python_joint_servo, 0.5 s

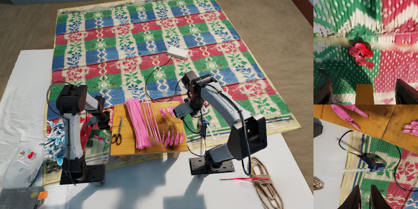R joints 20 81 66 -76 0 -91, 214 -233 405, -1 0 -100, 94 35 -1, 13. L joints -5 142 64 -11 7 -99, 341 262 86, 1 -12 -99, 100 8 0, 67. Camera -174 -44 1186, 51 -2 -86, -7 -100 -1
right.servo_j([0.344, 1.411, 1.158, -1.330, 0.001, -1.580])
right.gripper.move(0.013)
left.servo_j([-0.086, 2.481, 1.125, -0.200, 0.119, -1.731])
left.gripper.move(0.067)

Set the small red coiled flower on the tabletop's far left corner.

right.gripper.move(0.012)
left.servo_j([-0.088, 2.504, 1.131, -0.189, 0.145, -1.733])
left.gripper.move(0.068)
